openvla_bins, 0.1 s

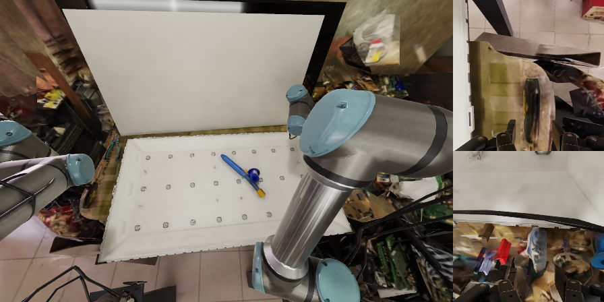R 466 -73 874, 65 49 58, -5 -73 68, 50. L -547 135 678, -7 57 82, -100 2 -9, 48. Camera 751, 7 -57 -82

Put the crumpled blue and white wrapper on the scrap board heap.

129 130 131 128 129 127 146 128 128 128 128 128 128 139
